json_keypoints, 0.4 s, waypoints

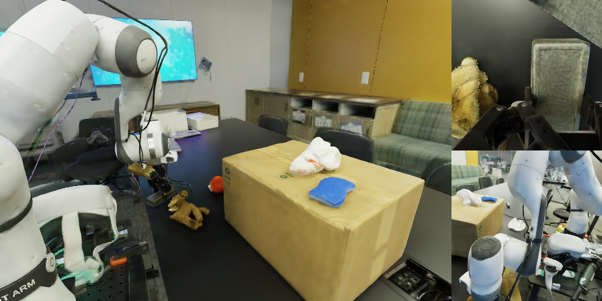R 296 490 37, 0 2 -100, -54 84 2, 51. Camera 242 -427 560, 36 87 -35, 92 -39 -4
{"arm": {"points": [296.5, 487.4, 156.8, 315.2, 460.0, 36.1, 276.9, 519.7, 37.5]}}

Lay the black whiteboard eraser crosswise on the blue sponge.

{"arm": {"points": [317.3, 423.9, 243.0, 322.5, 410.0, 122.9, 311.1, 439.3, 123.2]}}
